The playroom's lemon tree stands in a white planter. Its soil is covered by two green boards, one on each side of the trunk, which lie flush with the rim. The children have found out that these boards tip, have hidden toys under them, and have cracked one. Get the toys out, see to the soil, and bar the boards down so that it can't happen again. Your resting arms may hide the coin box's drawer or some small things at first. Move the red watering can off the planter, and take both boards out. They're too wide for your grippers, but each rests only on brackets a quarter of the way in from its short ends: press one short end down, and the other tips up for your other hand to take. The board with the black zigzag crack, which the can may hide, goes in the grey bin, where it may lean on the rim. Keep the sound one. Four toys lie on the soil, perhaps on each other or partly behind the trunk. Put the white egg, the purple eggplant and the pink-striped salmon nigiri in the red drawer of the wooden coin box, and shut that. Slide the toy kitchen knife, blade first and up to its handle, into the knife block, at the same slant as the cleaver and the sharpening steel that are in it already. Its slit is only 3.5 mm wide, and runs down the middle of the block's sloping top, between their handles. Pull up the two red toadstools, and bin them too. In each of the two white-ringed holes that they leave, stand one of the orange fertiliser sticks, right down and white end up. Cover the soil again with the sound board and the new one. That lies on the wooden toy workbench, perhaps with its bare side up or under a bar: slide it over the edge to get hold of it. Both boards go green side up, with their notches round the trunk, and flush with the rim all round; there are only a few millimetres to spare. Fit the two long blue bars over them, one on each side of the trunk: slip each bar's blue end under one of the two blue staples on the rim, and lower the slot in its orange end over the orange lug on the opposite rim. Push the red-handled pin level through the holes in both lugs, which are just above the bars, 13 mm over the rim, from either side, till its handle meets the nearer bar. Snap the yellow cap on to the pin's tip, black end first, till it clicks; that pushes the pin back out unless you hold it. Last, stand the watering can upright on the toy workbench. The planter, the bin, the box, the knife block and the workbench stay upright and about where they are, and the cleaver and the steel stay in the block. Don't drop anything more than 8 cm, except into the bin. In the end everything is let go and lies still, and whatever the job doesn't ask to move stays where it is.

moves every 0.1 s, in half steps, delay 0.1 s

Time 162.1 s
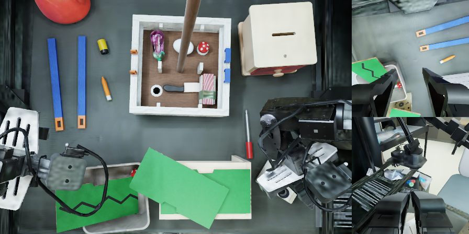C588 R570628207548531418587498550000 L437625237501600499516501599041

R472498474
R477498478
R481498479
R484498481
R486500485
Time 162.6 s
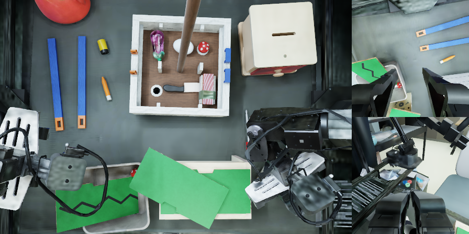C588 R565628203548531418587498550000 L437625237501600499516501599041

R489498485
R490498487
R490498487
R492498488
R492496488
